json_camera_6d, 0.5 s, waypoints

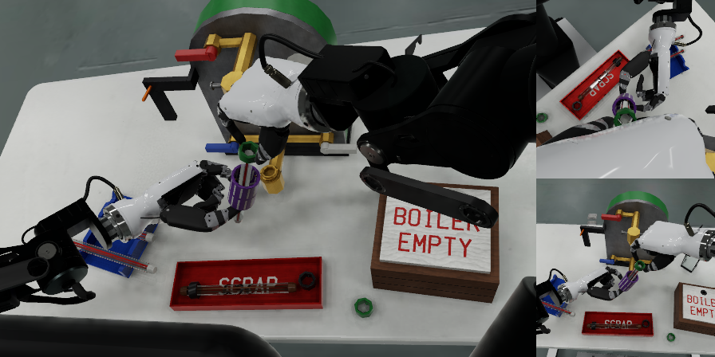R -22 -33 617, -31 64 71, -65 -68 33, 24, tips -42 126 187, -45 171 205, -49 122 152, -69 128 142, -89 134 133. L -38 31 718, 98 7 -16, 14 -84 52, 13, tips 37 103 197, 40 153 209, 44 111 154, 66 116 149, 87 119 142. Camera 714, -22 -54 -81
{"right": {"position": [-0.022, -0.033, 0.617], "rotation": [-0.691, 0.361, -0.626, -0.653, -0.682, 0.328], "gripper": 0.024, "thumb": [-0.042, 0.126, 0.187], "index": [-0.045, 0.171, 0.205], "middle": [-0.049, 0.122, 0.152], "ring": [-0.069, 0.128, 0.142], "little": [-0.089, 0.134, 0.133]}, "left": {"position": [-0.038, 0.031, 0.718], "rotation": [0.098, 0.537, 0.838, 0.143, -0.841, 0.522], "gripper": 0.013, "thumb": [0.037, 0.103, 0.197], "index": [0.040, 0.153, 0.209], "middle": [0.044, 0.111, 0.154], "ring": [0.066, 0.116, 0.149], "little": [0.087, 0.119, 0.142]}}

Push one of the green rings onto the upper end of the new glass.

{"right": {"position": [-0.023, -0.025, 0.625], "rotation": [-0.689, 0.362, -0.628, -0.658, -0.675, 0.333], "gripper": 0.007, "thumb": [-0.042, 0.126, 0.188], "index": [-0.045, 0.171, 0.205], "middle": [-0.049, 0.122, 0.151], "ring": [-0.069, 0.128, 0.142], "little": [-0.089, 0.134, 0.133]}, "left": {"position": [-0.037, 0.031, 0.716], "rotation": [0.106, 0.534, 0.839, 0.147, -0.843, 0.518], "gripper": 0.000, "thumb": [0.037, 0.103, 0.197], "index": [0.040, 0.153, 0.209], "middle": [0.044, 0.111, 0.154], "ring": [0.066, 0.116, 0.149], "little": [0.087, 0.119, 0.142]}}
